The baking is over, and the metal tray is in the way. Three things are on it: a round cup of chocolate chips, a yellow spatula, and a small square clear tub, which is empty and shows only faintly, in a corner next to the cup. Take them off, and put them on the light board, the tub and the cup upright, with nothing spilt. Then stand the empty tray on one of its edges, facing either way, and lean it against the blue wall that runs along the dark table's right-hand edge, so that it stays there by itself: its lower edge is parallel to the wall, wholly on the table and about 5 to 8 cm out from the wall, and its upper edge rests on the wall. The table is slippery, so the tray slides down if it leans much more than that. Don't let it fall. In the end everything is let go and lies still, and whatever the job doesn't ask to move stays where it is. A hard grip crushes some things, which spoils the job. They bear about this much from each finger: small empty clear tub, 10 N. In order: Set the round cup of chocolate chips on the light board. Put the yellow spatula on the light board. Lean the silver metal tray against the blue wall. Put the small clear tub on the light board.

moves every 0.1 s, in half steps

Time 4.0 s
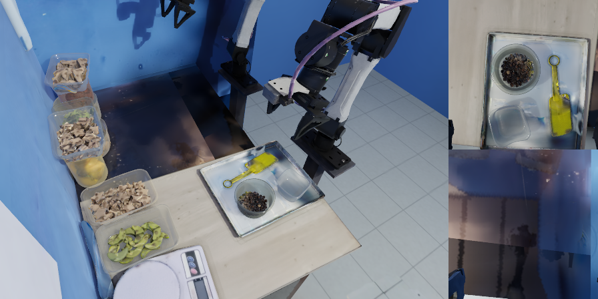C547 R458608494461589475445499584090 L537611371461590479448497585090

L493526503500502497492
L486552505499504492492
L475588507497506488483
L466600505494508488487
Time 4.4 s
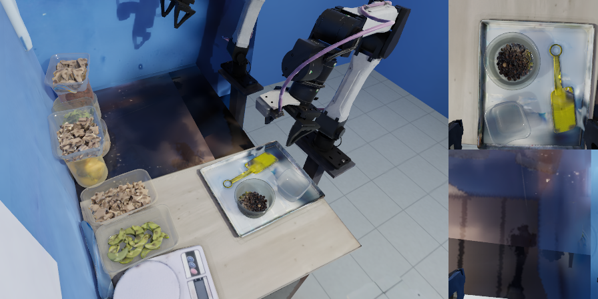C547 R458608494461589475445499584090 L536622374468593483451499587075

L460608501490508490481
L455606494489506492487
L450608491487506493481
L448612490489506492487
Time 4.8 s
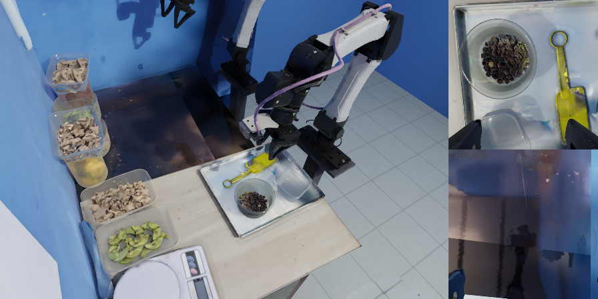C547 R458608494461589475445499584090 L532642376476596484457504590051

L451608489489504492482
L453600490489504492489
L458578489490502497489
L465562490491502499494
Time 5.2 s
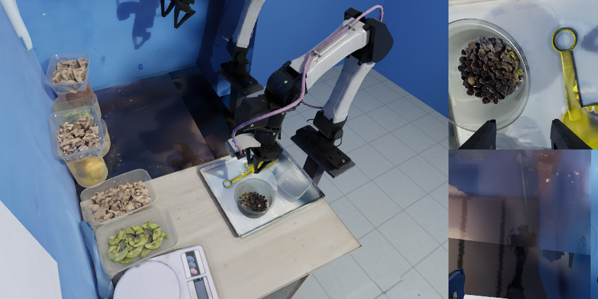C547 R458608494461589475445499584090 L527659377482597483462509592033

L475532490492500501500
L483514490493498503500
L490504493
L496504495
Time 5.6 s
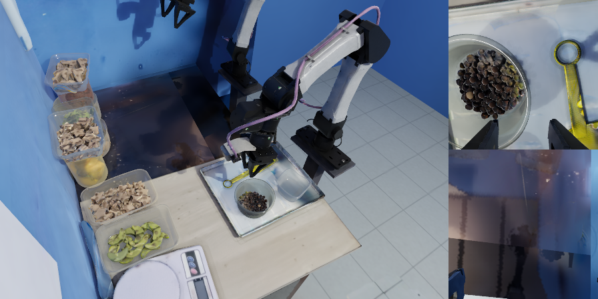C547 R458608494461589475445499584090 L524661376481596480462511592032

L500506500
L500506500
L502506501
L502504501
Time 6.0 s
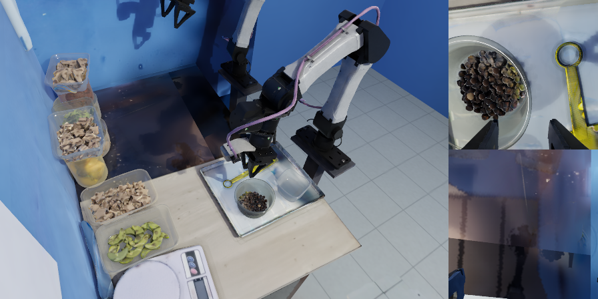C547 R458608494461589475445499584090 L524661376481596479461512591032

L502504501
hold
hold
hold
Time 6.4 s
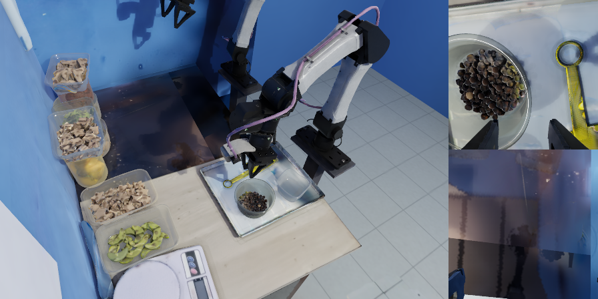C547 R458608494461589475445499584090 L524662376482596480461512591032

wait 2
L502520501
L502542501
L497560498
L488564489
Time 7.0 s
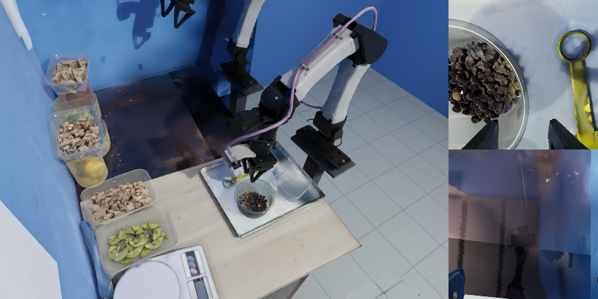C547 R458608494461589475445499584090 L526669377484597481461512591032

L479548485498500506500
L477534481497502508500
L479514485497502508500
L484502488497502508500
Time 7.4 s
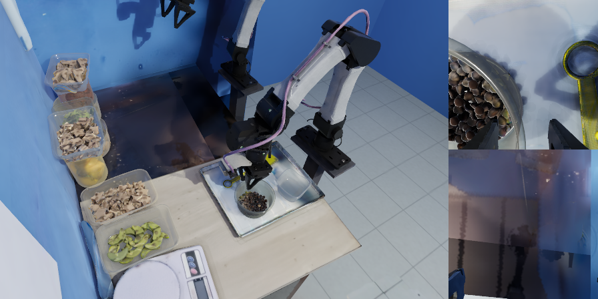C547 R458608494461589475445499584090 L524675375483597480461512591032

L490496493
L496498495
L500498497
hold
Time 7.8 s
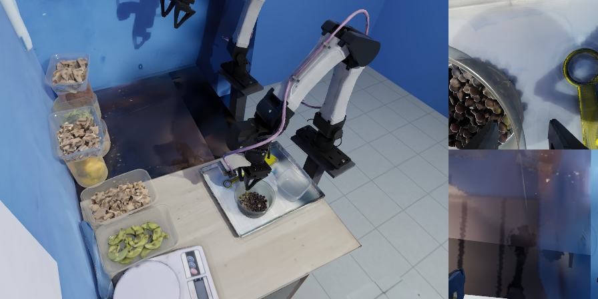C547 R458608494461589475445499584090 L523676375482596480461512591032

L500496497500502500475
L500496497500502500475
L500496497500500500488
L498496499
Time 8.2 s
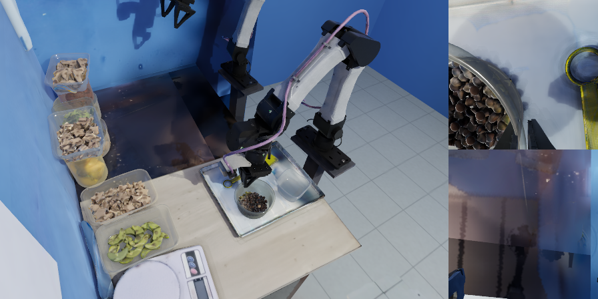C547 R458608494461589475445499584090 L523676375482596480462512591006

L498496499
L498496499
L498472499
L498448499
L497436498
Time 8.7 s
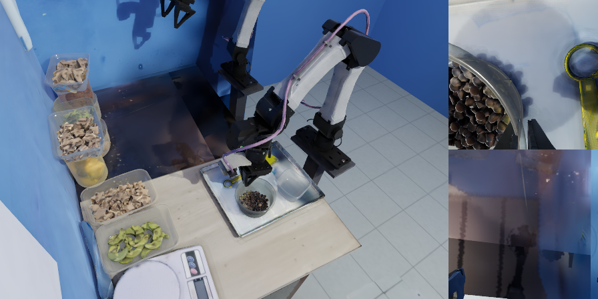C547 R458608494461589475445499584090 L523673375483597480462512592006

L495432496
L500452500498500503507
L503474502
L505486504
